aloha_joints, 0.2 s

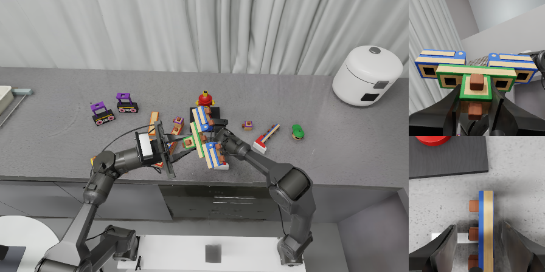R joints 42 107 -84 -21 51 53, 374 -38 22, 45 3 -89, 0 -100 -3, 54. L joints -10 56 -51 79 -66 -61, 187 56 332, 26 -95 15, -87 -30 -40, 31. Camera -145 11 870, 55 1 -83, 3 -100 0
[-0.175, 0.978, -0.898, 1.376, -1.153, -1.059, 0.31, 0.733, 1.870, -1.467, -0.372, 0.887, 0.931, 0.54]

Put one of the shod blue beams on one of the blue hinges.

[-0.175, 0.978, -0.898, 1.376, -1.153, -1.059, 0.00, 0.733, 1.870, -1.467, -0.372, 0.887, 0.931, 0.15]
